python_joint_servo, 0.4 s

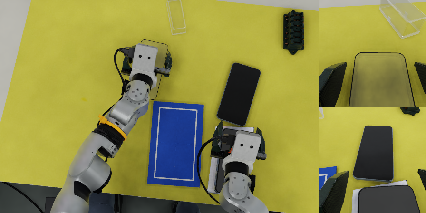R joints -1 -45 5 -42 68 36 -53, 287 -196 68, 88 -12 -47, -13 -99 0, 79. L joints -68 6 -38 60 -50 16 20, 471 17 26, 86 -14 -49, -16 -99 0, 79. Camera 144 -25 976, 20 1 -98, 7 -100 0
right.servo_j([-0.012, -0.780, 0.093, -0.732, 1.183, 0.633, -0.931])
right.gripper.move(0.079)
left.servo_j([-1.192, 0.102, -0.665, 1.046, -0.864, 0.273, 0.356])
left.gripper.move(0.079)

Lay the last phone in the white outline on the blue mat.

right.servo_j([-0.338, -0.717, 0.161, -0.389, 1.242, 0.716, -0.951])
right.gripper.move(0.080)
left.gripper.move(0.080)
